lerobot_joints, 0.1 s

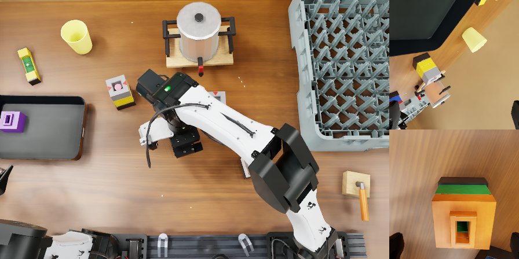R joints 47 125 105 -71 -1 -61, 274 59 86, -5 0 -100, 95 31 -5, 91. L joints 78 93 70 -74 58 -38, 201 472 203, 81 -26 -52, 57 57 59, 92. Camera 33 24 898, 30 0 -95, -1 -100 -1
{"right_j1.pos": 47.3, "right_j2.pos": 124.8, "right_j3.pos": 104.6, "right_j4.pos": -71.2, "right_j5.pos": -1.0, "right_j6.pos": -61.5, "right_grip.pos": 98, "left_j1.pos": 78.0, "left_j2.pos": 92.6, "left_j3.pos": 69.9, "left_j4.pos": -73.9, "left_j5.pos": 57.7, "left_j6.pos": -37.8, "left_grip.pos": 99}

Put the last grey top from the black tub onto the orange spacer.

{"right_j1.pos": 47.2, "right_j2.pos": 122.8, "right_j3.pos": 105.8, "right_j4.pos": -72.0, "right_j5.pos": -1.2, "right_j6.pos": -61.7, "right_grip.pos": 98, "left_j1.pos": 82.0, "left_j2.pos": 102.9, "left_j3.pos": 76.5, "left_j4.pos": -72.8, "left_j5.pos": 45.3, "left_j6.pos": -46.3, "left_grip.pos": 100}
